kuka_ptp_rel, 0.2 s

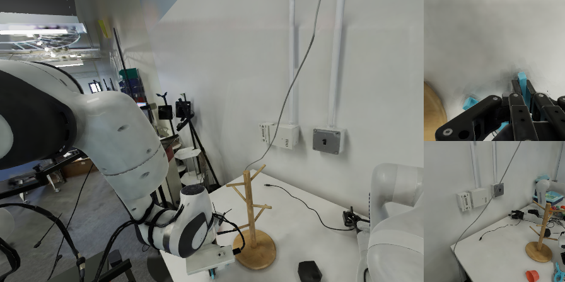R joints -27 35 17 -136 -44 167 -35, 466 -24 20, 1 0 -100, -91 41 -1, 9. Camera 317 -420 641, 48 81 -32, 82 -55 -15

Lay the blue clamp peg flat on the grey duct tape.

PTP_REL {A1 -2.03, A2 -5.47, A3 6.01, A4 -3.33, A5 4.32, A6 -2.60, A7 -0.03}
GRIP(0.0)
